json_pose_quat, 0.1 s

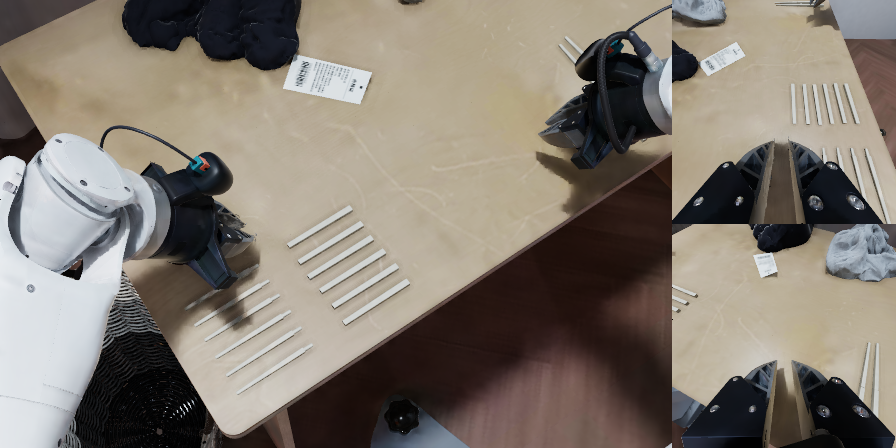R 385 -516 53, 53 26 -81, 43 -90 -1, 17. L 467 -148 55, 1 -57 -82, -100 -2 0, 17. Camera 91 -28 820, 38 -25 -89, -54 -84 0
{"right": {"position": [0.385, -0.516, 0.053], "rotation": [0.071, -0.928, -0.208, -0.300], "gripper": 0.017}, "left": {"position": [0.467, -0.148, 0.055], "rotation": [0.208, 0.682, -0.667, 0.214], "gripper": 0.017}}

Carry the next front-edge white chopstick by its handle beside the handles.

{"right": {"position": [0.364, -0.579, 0.047], "rotation": [0.029, -0.949, -0.086, -0.302]}, "left": {"rotation": [0.208, 0.682, -0.668, 0.214], "gripper": 0.018}}
